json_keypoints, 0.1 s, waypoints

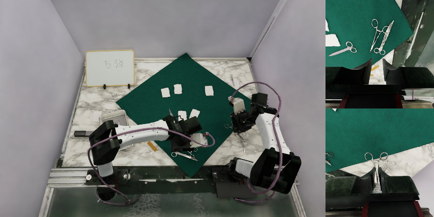R 209 -337 89, 31 20 -93, 44 -90 -5, 14. L 123 -39 88, 1 -31 -95, -100 4 -2, 36. Camera -154 41 950, 49 -1 -87, -2 -100 0
{"right": {"points": [171.7, -361.2, 200.8, 201.2, -321.6, 90.2, 216.1, -352.0, 88.4]}, "left": {"points": [122.0, -2.0, 202.5, 95.5, -38.2, 87.7, 151.3, -40.3, 89.1]}}

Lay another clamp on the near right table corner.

{"right": {"points": [159.3, -427.9, 198.6, 205.3, -407.0, 89.3, 209.6, -426.6, 89.3]}, "left": {"points": [115.7, -41.7, 191.8, 76.2, -70.0, 78.5, 129.4, -87.8, 78.3]}}
